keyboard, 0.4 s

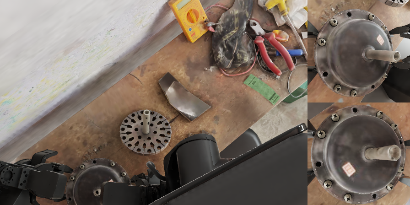R -44 953 -43, -41 91 2, 6 1 100, 47. L -209 949 -20, 50 86 -12, -21 -1 -98, 47. Camera 992, 0 98 18, 100 0 0

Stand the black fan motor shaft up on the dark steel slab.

R> x1 L> r1 x1
